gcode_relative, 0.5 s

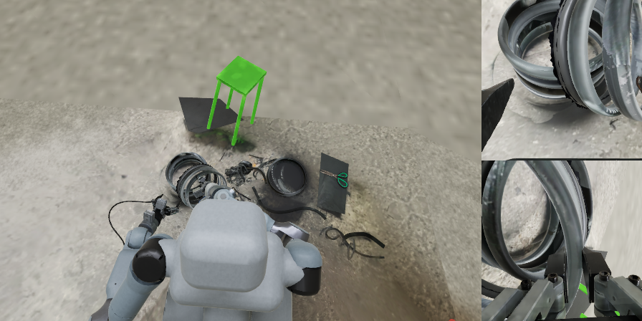R 429 233 234, 55 59 -59, 40 43 81, 14. L 303 348 238, 79 -18 -59, -25 -97 -4, 101. Camera -12 -21 1483, 41 2 -91, 8 -100 2

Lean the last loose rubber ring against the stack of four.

T1 G91 G1 X2.8 Y3.9 Z-16.4 A-1.1 B1.6 C-0.1 S48.1
